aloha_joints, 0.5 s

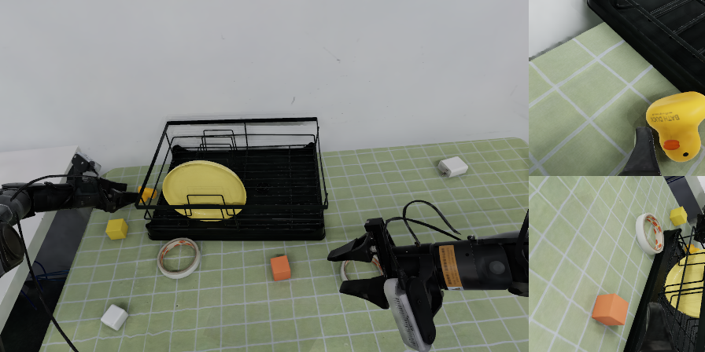R joints 18 89 -31 -81 -47 -23, 246 -54 199, 23 83 -52, 57 32 76, 46. L joints 29 157 -119 -67 64 102, 555 400 53, 52 -62 -59, -69 -71 14, 53. Camera 25 38 651, 68 3 -73, -2 -100 -6
[0.506, 2.736, -2.068, -1.167, 1.120, 1.784, 0.53, 0.316, 1.556, -0.532, -1.416, -0.826, -0.402, 0.46]

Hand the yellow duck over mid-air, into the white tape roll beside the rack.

[0.506, 2.736, -2.071, -1.167, 1.122, 1.784, 0.53, 0.345, 1.578, -0.533, -1.525, -0.931, -0.413, 0.46]
